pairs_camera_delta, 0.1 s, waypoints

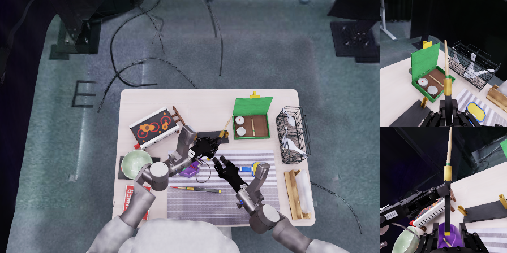R 108 124 1156, -54 -71 46, 70 -7 71, 34. L 98 52 1145, 79 -41 46, 61 58 -54, 11. Camera 1281, 1 -35 -94

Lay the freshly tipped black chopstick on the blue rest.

R: position x=-4 y=-5 z=+4 rotation rx=+0.0 ry=+0.0 rz=+0.1 grip=+1 | L: rotation rx=+0.0 ry=+0.3 rz=-0.2 grip=-11
